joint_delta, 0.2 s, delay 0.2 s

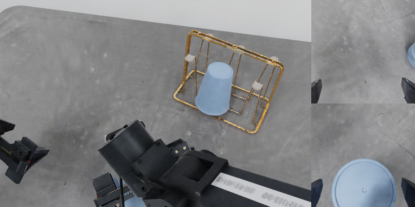R joints 61 85 59 -28 19 15, 231 4 123, 50 32 -80, 63 -77 8, 83. L joints -27 46 48 -51 -3 -3, 216 197 185, 58 -26 -77, -40 -91 1, 84. Camera -27 -81 622, 64 14 -76, 22 -98 0

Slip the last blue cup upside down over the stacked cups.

R498466560405500503501 L500500500500500500501
